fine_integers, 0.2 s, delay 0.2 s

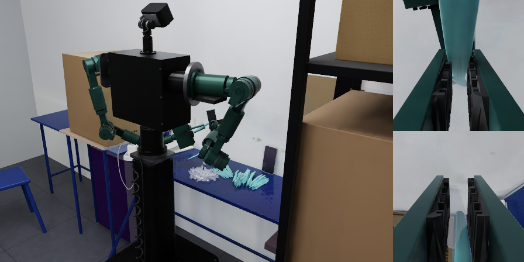R 480 63 277, 76 58 -28, -8 -34 -94, 12. L 420 93 262, 64 -68 35, 13 -36 -93, 10. Camera -1037 -1085 920, 72 60 -34, 64 -77 0
48018,6308,27745,-18091,6596,-7788,1153,42034,9296,26218,-6812,14007,-21431,970

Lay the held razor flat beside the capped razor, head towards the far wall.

45924,6611,27953,-18039,6551,-7825,634,42014,9263,26191,-6824,14016,-21362,0
